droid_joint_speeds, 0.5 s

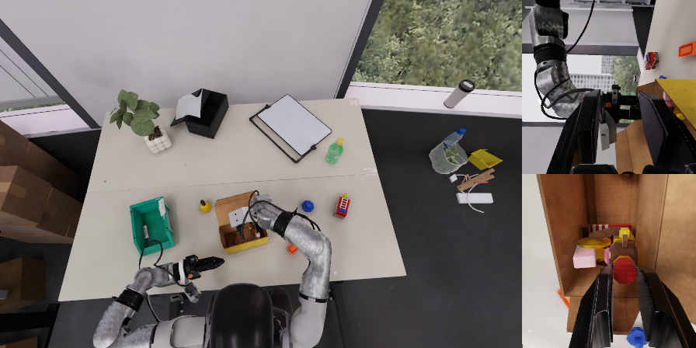R joints -115 -33 101 17 47 38 67, 305 -19 125, -5 11 -99, 97 25 -2, 17. L joints 12 84 3 -24 34 -54 25, 173 85 203, 24 -97 0, -2 -1 -100, 30. Camera 69 -32 1002, 43 -1 -90, -2 -100 0

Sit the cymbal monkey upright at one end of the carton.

[0.06, 0.00, 0.01, 0.00, -0.01, -0.02, -0.05, 1.00, 0.00, 0.00, 0.00, 0.00, 0.00, 0.00, 0.00, 0.64]
